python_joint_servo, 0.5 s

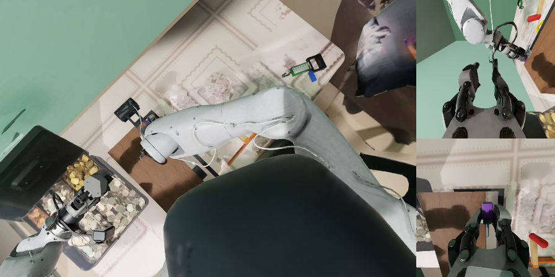R joints 2 -101 -36 -69 44 43 13, 434 142 107, 42 22 -88, 46 -89 0, 23. L joints 100 -9 -55 -95 103 57 53, 289 278 268, 46 -88 10, 5 -8 -100, 27. Camera 190 20 1054, 15 -5 -99, -32 -95 0
right.servo_j([0.038, -1.767, -0.622, -1.210, 0.761, 0.751, 0.232])
right.gripper.move(0.023)
left.servo_j([1.751, -0.157, -0.955, -1.665, 1.792, 1.000, 0.917])
left.gripper.move(0.027)

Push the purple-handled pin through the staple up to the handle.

right.servo_j([0.039, -1.765, -0.620, -1.220, 0.764, 0.759, 0.228])
right.gripper.move(0.036)
left.gripper.move(0.026)
